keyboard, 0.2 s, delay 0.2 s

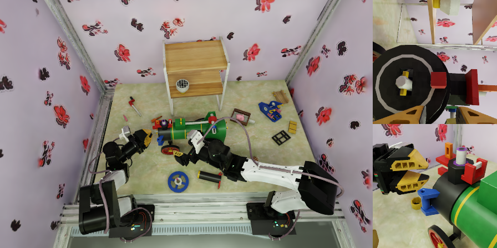R -31 741 363, -81 22 54, 56 4 83, 93. L -182 775 430, 71 2 71, 1 -100 2, 25. Camera 961, -2 85 53, 100 2 0

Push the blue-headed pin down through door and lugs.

L> a3 s1
